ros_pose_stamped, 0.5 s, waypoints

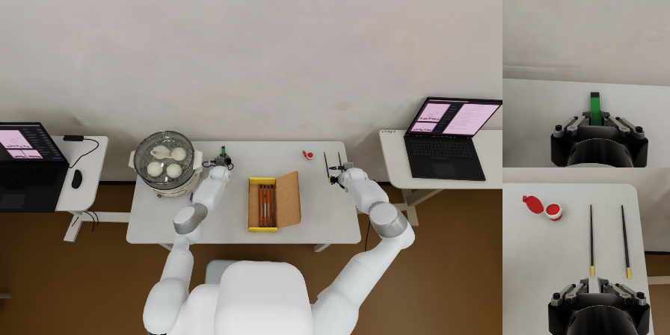R 643 -435 60, 37 4 -93, 8 -100 -1, 19. L 809 169 10, 78 8 -62, 10 -100 0, 18. Camera 58 -16 1413, 43 1 -90, 3 -100 0
right_pose: {position: {x: 0.6434, y: -0.4353, z: 0.0603}, orientation: {x: -0.981, y: -0.037, z: -0.190, w: 0.011}}
right_gripper: {position: 0.0189}
left_pose: {position: {x: 0.8090, y: 0.1686, z: 0.0105}, orientation: {x: -0.898, y: -0.045, z: -0.438, w: 0.020}}
left_gripper: {position: 0.0180}

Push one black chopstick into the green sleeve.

right_pose: {position: {x: 0.6704, y: -0.4345, z: 0.0083}, orientation: {x: -0.982, y: -0.034, z: -0.188, w: 0.006}}
right_gripper: {position: 0.0184}
left_pose: {position: {x: 0.8089, y: 0.1686, z: 0.0104}, orientation: {x: -0.898, y: -0.044, z: -0.438, w: 0.020}}
left_gripper: {position: 0.0000}
